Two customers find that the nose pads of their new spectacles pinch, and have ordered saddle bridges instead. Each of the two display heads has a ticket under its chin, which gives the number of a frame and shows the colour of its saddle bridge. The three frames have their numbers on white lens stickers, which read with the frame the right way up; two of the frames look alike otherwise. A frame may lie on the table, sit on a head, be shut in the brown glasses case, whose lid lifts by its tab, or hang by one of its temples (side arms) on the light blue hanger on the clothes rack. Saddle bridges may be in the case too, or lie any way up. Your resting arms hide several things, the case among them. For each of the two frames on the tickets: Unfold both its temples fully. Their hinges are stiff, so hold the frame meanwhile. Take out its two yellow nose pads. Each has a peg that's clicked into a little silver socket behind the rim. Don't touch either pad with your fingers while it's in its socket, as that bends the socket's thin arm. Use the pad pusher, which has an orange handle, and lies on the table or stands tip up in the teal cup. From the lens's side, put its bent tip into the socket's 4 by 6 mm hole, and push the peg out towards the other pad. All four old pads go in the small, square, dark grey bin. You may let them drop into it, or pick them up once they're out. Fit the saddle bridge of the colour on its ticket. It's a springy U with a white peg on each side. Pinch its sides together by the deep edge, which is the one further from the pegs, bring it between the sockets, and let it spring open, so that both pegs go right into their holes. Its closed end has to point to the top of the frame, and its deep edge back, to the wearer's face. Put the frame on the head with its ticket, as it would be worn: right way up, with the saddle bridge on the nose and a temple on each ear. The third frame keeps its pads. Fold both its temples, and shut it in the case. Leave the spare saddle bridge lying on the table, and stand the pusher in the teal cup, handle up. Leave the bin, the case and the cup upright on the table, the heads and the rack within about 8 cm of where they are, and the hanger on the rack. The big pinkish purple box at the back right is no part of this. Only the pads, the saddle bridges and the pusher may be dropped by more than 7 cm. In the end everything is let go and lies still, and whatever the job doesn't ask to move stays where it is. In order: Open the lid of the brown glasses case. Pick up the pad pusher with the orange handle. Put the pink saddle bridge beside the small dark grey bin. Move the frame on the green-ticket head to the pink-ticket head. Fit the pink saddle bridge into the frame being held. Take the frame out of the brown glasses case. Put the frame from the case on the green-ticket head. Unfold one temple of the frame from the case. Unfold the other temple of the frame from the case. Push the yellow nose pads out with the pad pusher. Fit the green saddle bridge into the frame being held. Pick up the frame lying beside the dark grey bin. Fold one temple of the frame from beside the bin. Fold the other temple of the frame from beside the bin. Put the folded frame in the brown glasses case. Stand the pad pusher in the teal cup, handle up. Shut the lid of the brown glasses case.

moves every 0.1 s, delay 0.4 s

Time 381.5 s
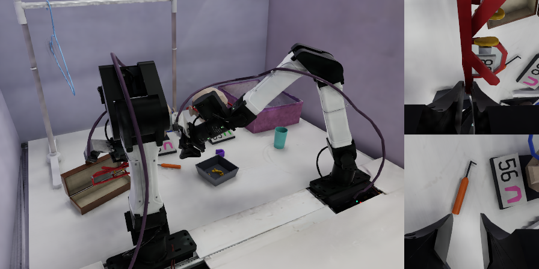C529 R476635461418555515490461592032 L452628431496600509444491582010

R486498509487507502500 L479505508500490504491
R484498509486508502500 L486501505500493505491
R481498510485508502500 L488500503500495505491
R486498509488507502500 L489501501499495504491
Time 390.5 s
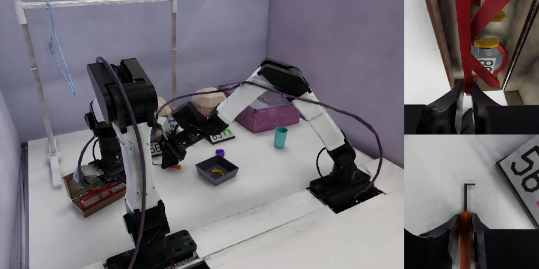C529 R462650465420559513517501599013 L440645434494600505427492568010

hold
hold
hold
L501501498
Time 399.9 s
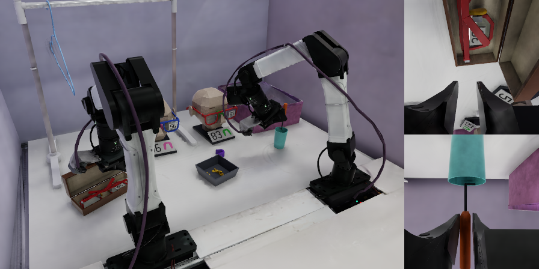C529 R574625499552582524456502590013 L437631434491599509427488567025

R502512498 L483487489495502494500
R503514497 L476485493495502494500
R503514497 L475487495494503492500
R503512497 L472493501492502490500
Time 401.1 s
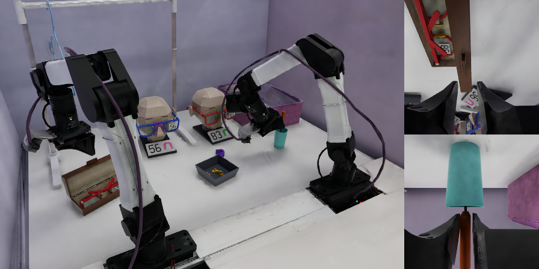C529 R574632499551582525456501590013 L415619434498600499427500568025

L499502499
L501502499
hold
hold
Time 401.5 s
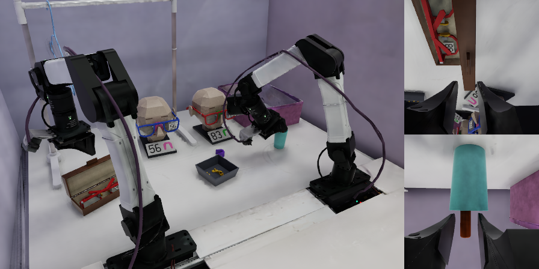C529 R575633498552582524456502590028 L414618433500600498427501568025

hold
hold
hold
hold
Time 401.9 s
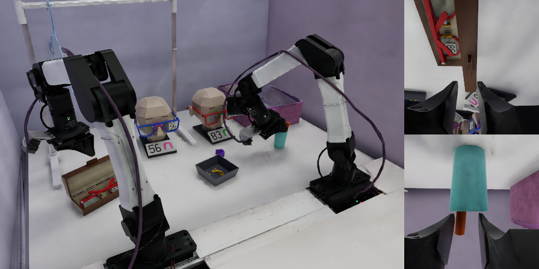C529 R575633498552582524456502590028 L415618432502600497427504568025

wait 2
R499492500
R499486500
R498479500
R498474500
R499471498
R499468497
R500464496
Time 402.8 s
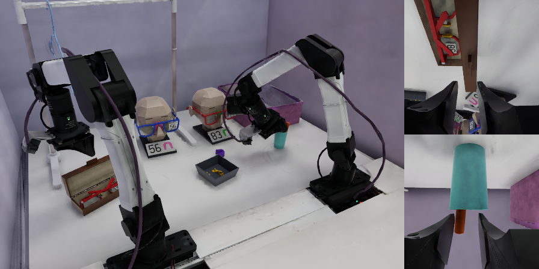C529 R574632498552582524456502590028 L415618432502600497427504568025

R499463496
R499466496
R500474495
R500478495
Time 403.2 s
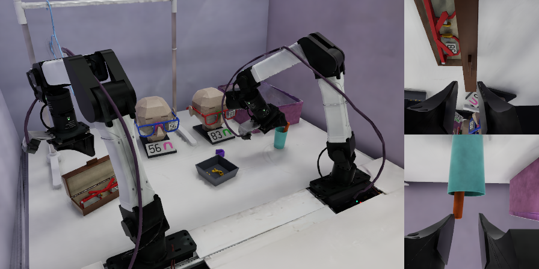C529 R574626499553582523457503590028 L415618432502600497427504568025

R500479495
R498478496
R498478496
R498479496
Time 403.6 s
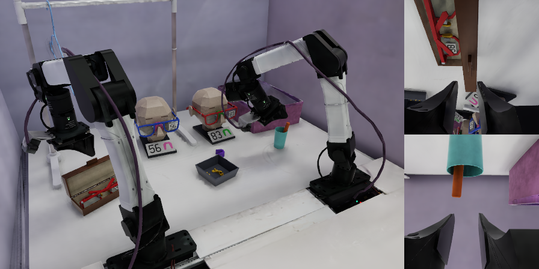C529 R574620499553582523457503590028 L415618432502600497427504568025

R498479495
R498480496
R498483496
R499486496
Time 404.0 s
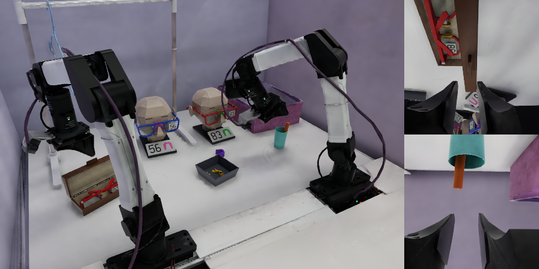C529 R573617499554581522457503590028 L415618432502600497427504568025

R499488496
R499489496501498502500
R498489497501498502500
R498489497501498502500
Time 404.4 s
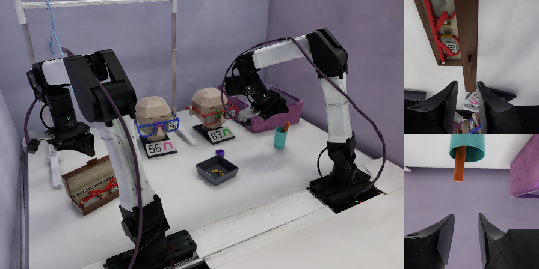C529 R573615498554581522457504590028 L415618432502600497427504568026

R498490497
R499494498
R500498499
hold
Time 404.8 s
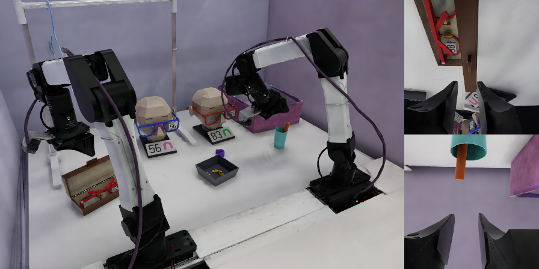C529 R573613498553582523457503590028 L415618432502600497427504568026

hold
hold
hold
hold
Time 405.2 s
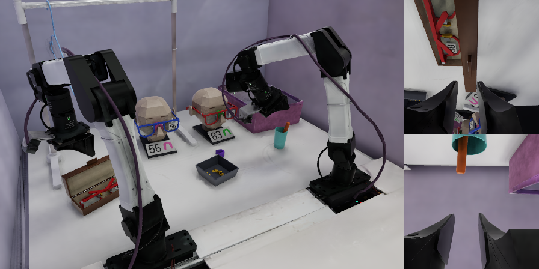C529 R573611497552582524456502590028 L415618432502600497427504568026

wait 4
L500505500
L500510501
L501515501
L502519500
L502520498499499499500
L501519498
L501519499
L502519499
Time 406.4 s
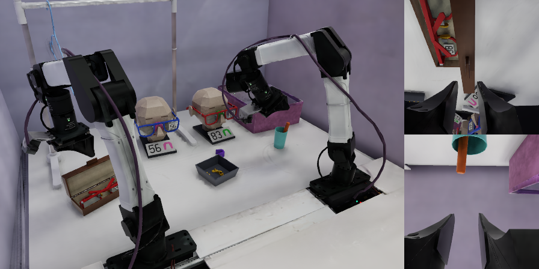C529 R573611497552582524456502590028 L414620433501600497427503568026

L501515499
L502512498
L501508498
L503508498
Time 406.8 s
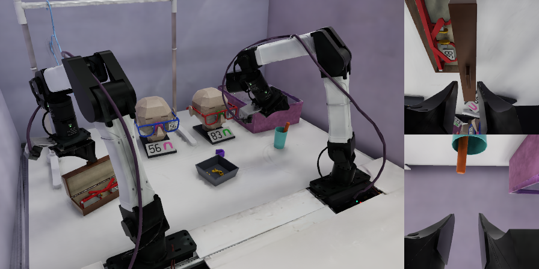C529 R573611497552582524456502590028 L414624433501600498427502568026

L503508497498499498480
L504508497498499498480
L503507497498499498486
L502506498
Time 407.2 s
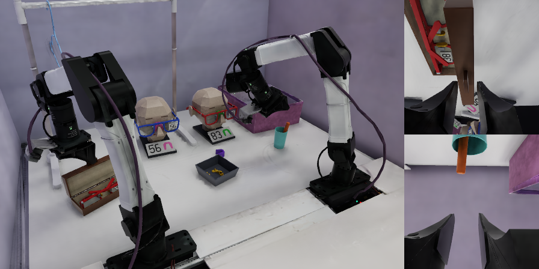C529 R573612497552582524456502590028 L414625433500600498427501568026

L502506498
L502506498
L503505497499499499506
L503503497500499500500
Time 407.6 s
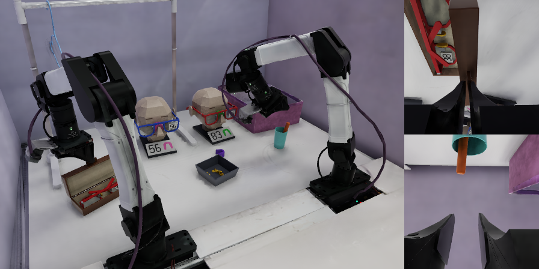C529 R573612497552582524456502590028 L414626433501600498426502568005

L505503495502499502500
L506502494504500504500
L507502493506500507500
L508502493508500508500
L508502493508500509500
L508503493509500509500
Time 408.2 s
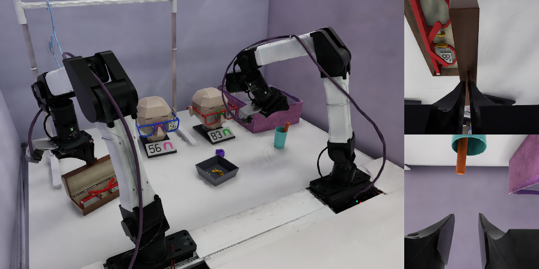C529 R573612497552582524456502590028 L415626432498600501426497567005

L508503493509500509500
L508503493509500509500
L507504493508500509500
L507504494508500509500
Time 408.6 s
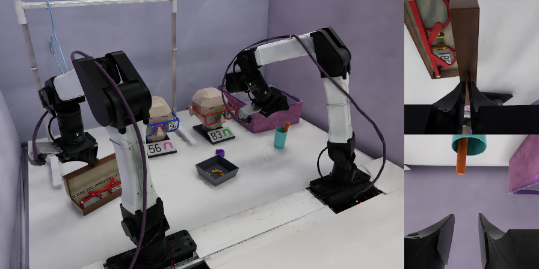C529 R573612497552582524456502590028 L417625430487598512427483566005

L507504494508500510500
L507505493508500510500
L507506493508500510500
L506506494508500510500
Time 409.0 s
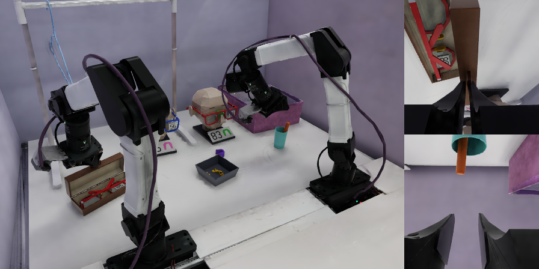C529 R573612497552582524456502590028 L419626428476595522430468563005

L503504498506500508500
L502504498505500508500
L502504498506501508500
L502504498505501507500
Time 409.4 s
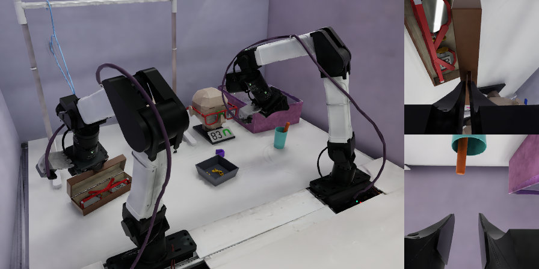C529 R573612497552582524456502590028 L422627425467589531433454559005

L503504497505501508500
L503504497505501509500
L502504497505501508500
L501503499502500506500
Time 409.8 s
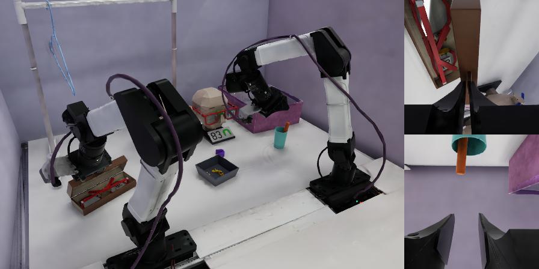C529 R573612497552582524456502590028 L424628424460583538437445555005

hold
L498501501
L498501500
L498501500
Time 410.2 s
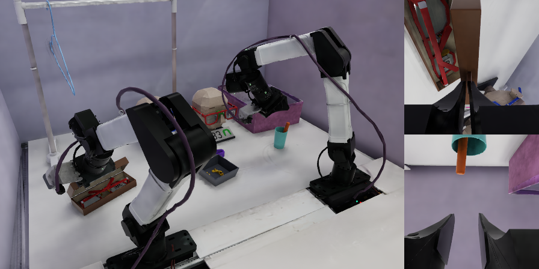C529 R573612497552582524456502590028 L425629423454578543441437551005

hold
hold
hold
hold
hold
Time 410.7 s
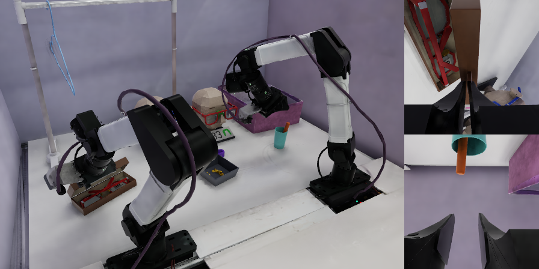C529 R573612497552582524456502590028 L425629424454578543441437551005

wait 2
L499501499499501500540
L500501499499501500540
L500498500500501500533
L499492503503500501505
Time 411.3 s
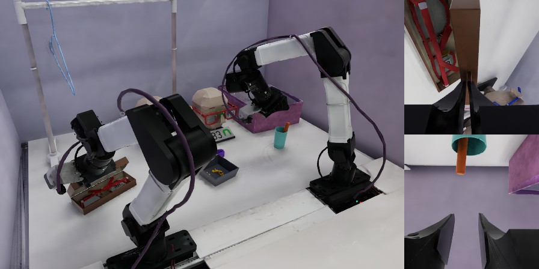C529 R573612497552582524456502590028 L425629424453577543442437551005

L498490504504500502500
L498490505505500502500
L498491504504500501500
L499494504503500501500
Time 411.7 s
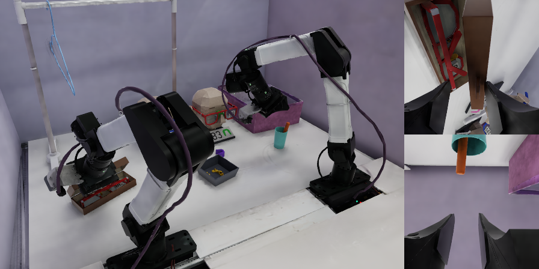C529 R573612497552582524456502590028 L425632422455580539441440554046

L497497508502499499500
L495499511501498498500
L493504512501498498500
L491506513
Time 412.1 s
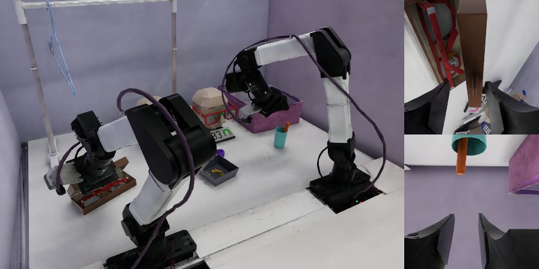C529 R573612497552582524456502590028 L425630422453579540442438553046

L489506513503499501500
L489507513503499502500
L495509506503499502500
L503511499503499503500
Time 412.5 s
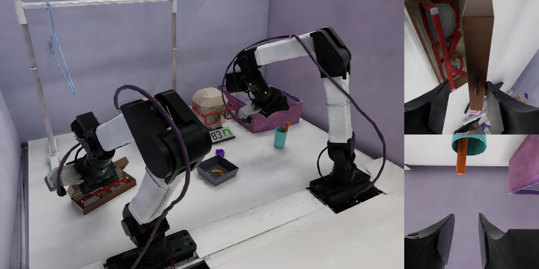C529 R573612497552582524456502590028 L425633423456581538440441554046

L510513493503499502500
L513512490503499502500
L511511490502499502500
L511513490
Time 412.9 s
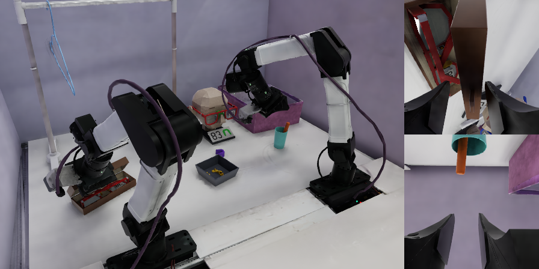C529 R573612497552582524456502590028 L423635425454580540441439553046

L511517490
L511519490
L508519493
L504517495
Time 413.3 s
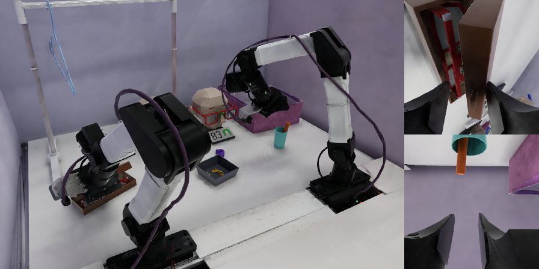C529 R573612497552582524456502590028 L426638422453578542442437551046

L501513498
L500513499
L501512498
L502512497
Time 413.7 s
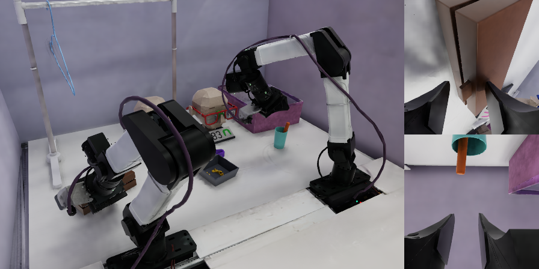C529 R573612497552582524456502590028 L430644420454578542442438552046

L503512495498499498500
L504512494497499498500
L504512494497499498500
L505512494497499497500
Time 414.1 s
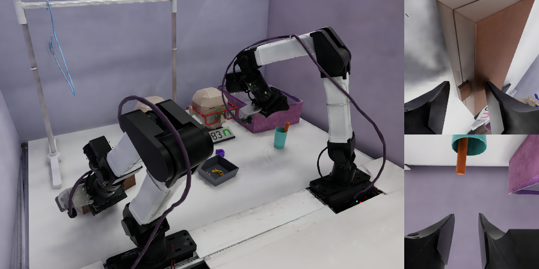C529 R573612497552582524456502590028 L429644421452576544443435550046

L505507494497499497500
L505503493496499497500
L505499493496499497500
L505495493496499497500
